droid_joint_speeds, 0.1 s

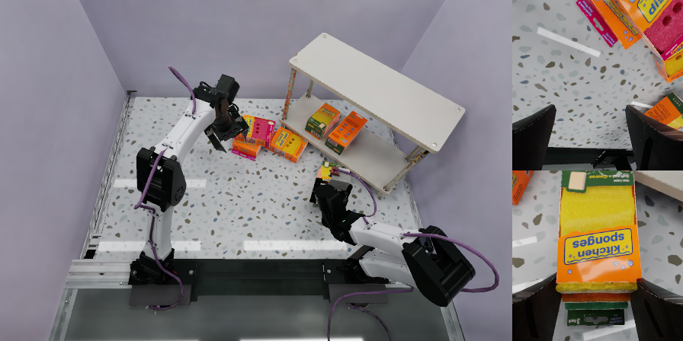R joints 36 67 13 17 43 26, 269 -240 58, 87 -21 -45, -23 -97 2, 65. L joints -24 121 118 -71 2 -55, 396 90 167, 23 -14 -96, 48 -84 24, 77. Camera -139 44 962, 47 -3 -88, -1 -100 3

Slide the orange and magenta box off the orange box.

[0.16, -0.11, 0.47, -0.95, 0.27, 0.45, 0.29, -0.01, 0.12, 0.04, 0.30, -0.06, 0.34, 0.11]
